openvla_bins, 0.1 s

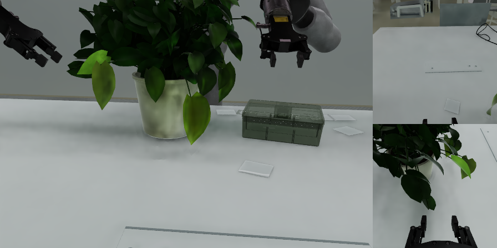R -275 -134 619, 76 64 8, -18 33 -93, 43. L 189 -124 596, -8 75 -66, -100 -4 8, 43. Camera 245, 1 -95 -32

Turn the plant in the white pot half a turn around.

124 128 129 128 129 128 158 128 128 128 128 128 128 158
